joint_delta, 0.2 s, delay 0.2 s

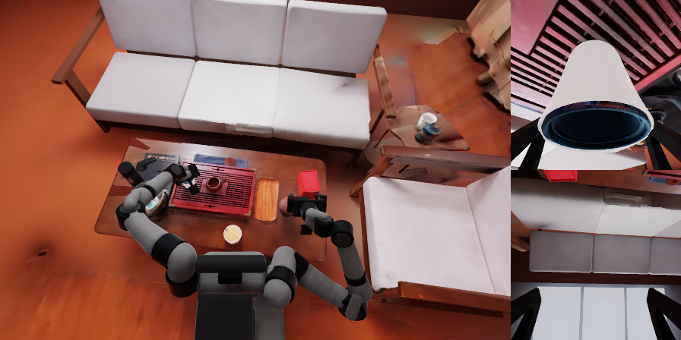R joints 47 71 124 -142 10 -69 -74, 278 -251 455, 79 -1 -61, 0 100 -2, 89. L joints -64 46 -78 -77 -47 -18 -48, 511 277 142, 29 19 -94, -51 86 2, 79. Camera -110 -49 1374, 47 -2 -88, 0 -100 2

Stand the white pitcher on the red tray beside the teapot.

R521515479512509526480500 L499503501497502500500511
